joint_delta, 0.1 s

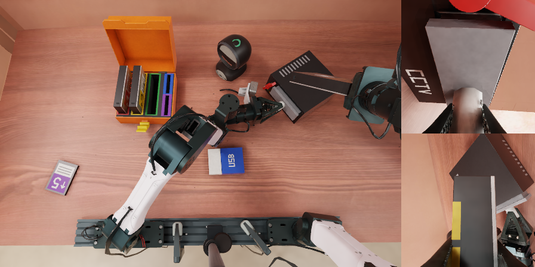R joints -8 71 82 -62 1 91, 312 -302 309, 62 -11 -78, -77 14 -63, 26. L joints -41 149 78 70 40 -90, 376 -212 67, 16 -99 -1, 1 -1 100, 22. Camera 58 28 787, 31 1 -95, -1 -100 -2

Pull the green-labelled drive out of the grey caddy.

R500500500500500500474 L487515528485477500478
